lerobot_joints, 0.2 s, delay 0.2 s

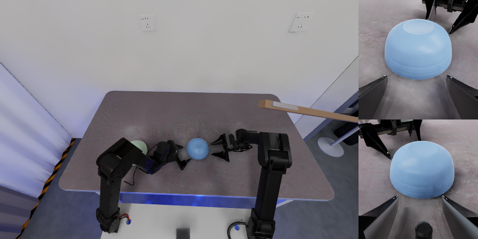R joints -2 127 77 -42 -65 -93, 384 -165 21, 2 90 -43, 100 -3 -1, 62. L joints -34 116 43 45 23 13, 351 -7 15, 46 -77 -45, -86 -52 1, 86. Camera -63 8 800, 65 3 -76, 5 -100 0
{"right_j1.pos": -2.5, "right_j2.pos": 126.5, "right_j3.pos": 77.1, "right_j4.pos": -42.1, "right_j5.pos": -65.3, "right_j6.pos": -93.3, "right_grip.pos": 70, "left_j1.pos": -33.5, "left_j2.pos": 115.7, "left_j3.pos": 42.7, "left_j4.pos": 45.2, "left_j5.pos": 22.8, "left_j6.pos": 12.5, "left_grip.pos": 98}

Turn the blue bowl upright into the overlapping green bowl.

{"right_j1.pos": -2.4, "right_j2.pos": 126.7, "right_j3.pos": 77.3, "right_j4.pos": -41.6, "right_j5.pos": -65.4, "right_j6.pos": -93.1, "right_grip.pos": 69, "left_j1.pos": -33.7, "left_j2.pos": 115.8, "left_j3.pos": 42.5, "left_j4.pos": 46.4, "left_j5.pos": 22.4, "left_j6.pos": 12.3, "left_grip.pos": 99}
